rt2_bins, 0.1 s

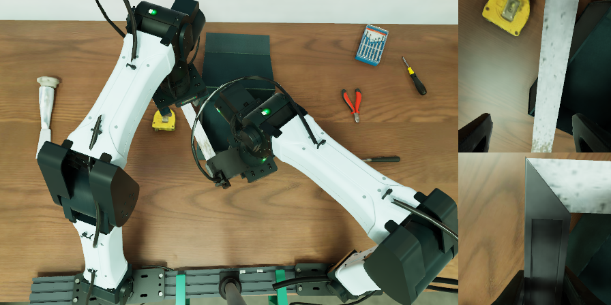R 250 -34 132, -3 6 -100, 91 40 0, 23. L 377 103 181, -1 0 -100, 44 -90 0, 58. Camera 63 29 785, 32 -4 -95, -3 -100 4

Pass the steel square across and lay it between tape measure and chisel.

0 128 128 128 128 129 127 255 128 128 128 128 128 128 103
